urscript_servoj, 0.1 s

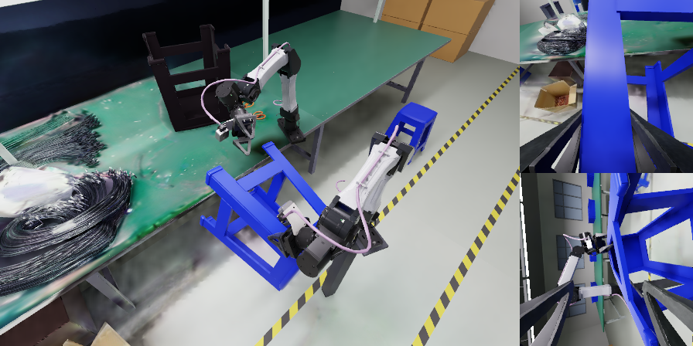R joints 30 99 84 -14 -55 60, 333 44 323, 3 96 -28, 9 -29 -95, 89. L joints 28 92 70 -55 57 86, 345 332 219, 50 -68 -54, -85 -49 -17, 51. Camera 520 689 895, -23 -65 -73, -94 34 -1
servoj([0.5312, 1.7343, 1.4647, -0.2367, -0.9527, 1.0440]) # right
rq_move(2) # right
servoj([0.4843, 1.6030, 1.2181, -0.9599, 0.9864, 1.5031]) # left
rq_move(109) # left

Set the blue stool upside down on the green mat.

servoj([0.5449, 1.7721, 1.4522, -0.1803, -0.9509, 1.0623]) # right
rq_move(1) # right
servoj([0.5056, 1.5994, 1.2227, -1.1748, 1.0366, 1.4806]) # left
rq_move(221) # left
